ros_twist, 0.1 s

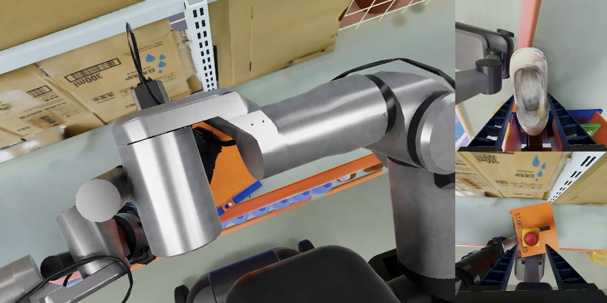R 326 48 265, 26 1 -97, 9 -100 1, 59. L 246 182 23, 3 -6 -100, 97 26 1, 64. Camera 205 11 846, 18 -6 -98, -33 -94 0

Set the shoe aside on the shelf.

right_twist: {linear: {x: 0.000, y: 0.000, z: 0.000}, angular: {x: 0.00, y: 0.00, z: 0.00}}
right_gripper: {position: 0.060}
left_twist: {linear: {x: -0.004, y: 0.022, z: 0.029}, angular: {x: 0.00, y: 0.00, z: 0.00}}
left_gripper: {position: 0.023}
